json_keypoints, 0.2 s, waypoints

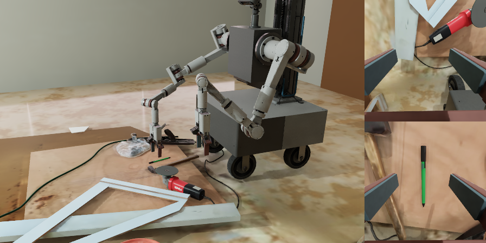R 545 -116 49, 0 0 -100, 22 -98 0, 78. L 467 402 286, -3 0 -100, 0 -100 0, 78. Camera 1020 1682 937, -32 -88 -34, -94 34 0
{"right": {"points": [545.1, -115.6, 168.8, 534.3, -67.7, 48.8, 555.6, -163.6, 48.8]}, "left": {"points": [469.7, 401.8, 405.5, 466.5, 352.6, 285.6, 466.8, 450.8, 285.4]}}

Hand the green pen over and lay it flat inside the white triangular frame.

{"right": {"points": [545.3, -115.6, 164.0, 537.6, -81.3, 44.0, 553.0, -150.1, 44.1]}, "left": {"points": [469.9, 401.9, 405.6, 466.7, 372.3, 285.7, 466.9, 431.1, 285.6]}}
